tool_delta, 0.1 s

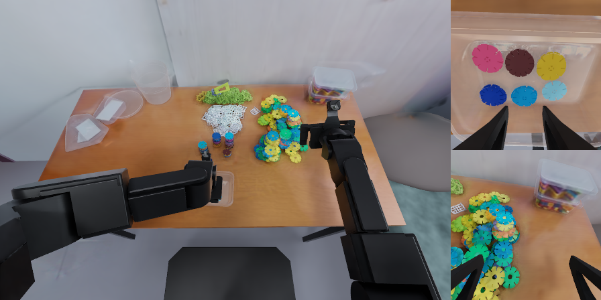R 302 511 386, 10 52 85, 99 -17 -1, 99. L -59 611 182, -1 100 -7, 100 1 -4, 39. Base. Camera 641, 0 87 50, 100 0 0

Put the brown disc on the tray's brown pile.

R500500500500500500500 L511502470499502500501 B500500500
